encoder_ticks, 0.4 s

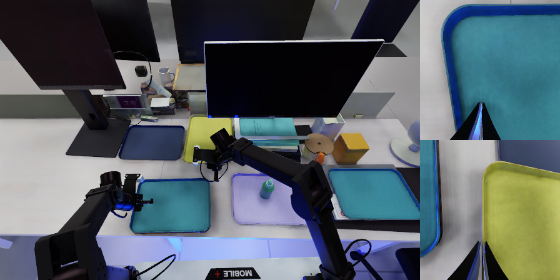R joints 37 128 105 -32 -11 -49, 431 65 71, 30 48 -82, 95 -9 29, 4. L joints 16 81 43 -33 16 18, 283 332 32, 31 -19 -93, -11 -98 17, 0. Camera -46 55 826, 62 0 -78, -3 -100 -2
2468,3505,3246,1680,1926,1494,4,2226,2969,2533,1675,2230,2248,0

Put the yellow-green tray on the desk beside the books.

2463,3521,3263,1662,1901,1482,0,2223,2978,2525,1679,2215,2244,0
